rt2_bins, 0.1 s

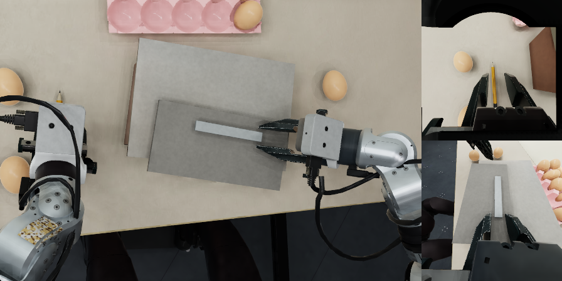R 314 -72 92, 11 75 -65, 99 -16 -2, 24. L 335 204 47, 66 -4 -75, -9 -100 -2, 29. Camera 305 200 699, 1 -30 -95, 0 -95 30

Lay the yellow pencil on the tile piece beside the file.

0 127 126 131 128 128 128 173 128 128 128 128 128 127 161
